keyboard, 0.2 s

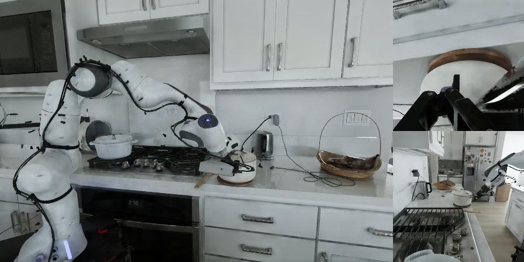R 139 321 855, 29 77 57, -89 1 45, 54. Camera 398, 0 14 99, 100 1 0

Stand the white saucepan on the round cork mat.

> a6 r16 s11 x1
